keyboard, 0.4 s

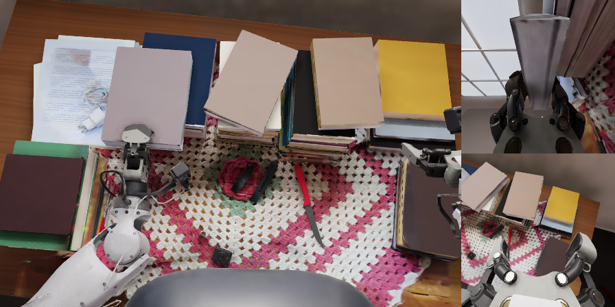R 365 698 244, -16 60 78, 98 -2 22, 121. L -197 862 310, 5 1 100, 0 100 -2, 44. Camera 1001, 0 96 29, 100 0 0

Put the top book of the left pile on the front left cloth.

L> d1 r32 s12 i4 x16
